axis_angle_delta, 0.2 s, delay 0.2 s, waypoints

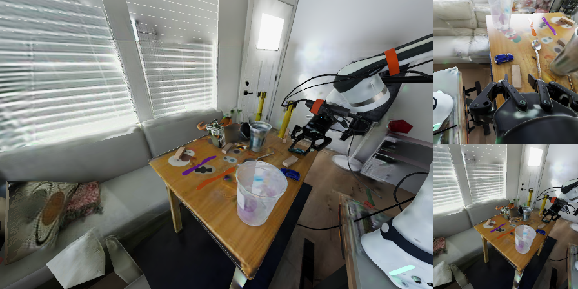R 367 -66 57, 28 71 -65, 94 -35 3, 53. Camera 392 505 371, 47 -70 -54, -83 -56 1

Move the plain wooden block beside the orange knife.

position: 0.3 -0.1 -0.1; rotation: 0.52 0.80 -0.30 2.0; gripper: 5.3
